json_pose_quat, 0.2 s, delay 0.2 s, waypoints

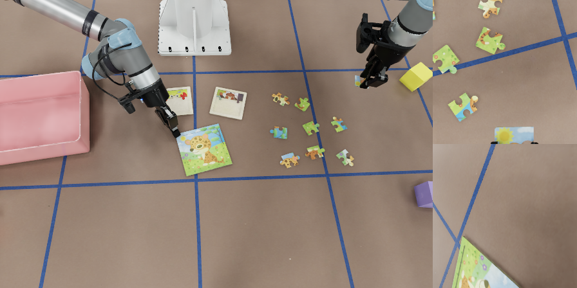R 448 -67 18, 55 38 -74, -61 -42 -67, 0. L 350 507 137, 0 0 -100, -96 26 0, 39. Camera 849 2 815, -41 6 -91, 6 100 4
{"right": {"position": [0.448, -0.067, 0.018], "rotation": [0.317, -0.827, 0.434, -0.164], "gripper": 0.000}, "left": {"position": [0.350, 0.507, 0.137], "rotation": [0.002, 0.606, -0.795, 0.001], "gripper": 0.039}}

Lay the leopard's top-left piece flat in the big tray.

{"right": {"rotation": [0.315, -0.828, 0.436, -0.161]}, "left": {"position": [0.409, 0.416, 0.081], "rotation": [-0.001, 0.504, -0.864, -0.003], "gripper": 0.000}}
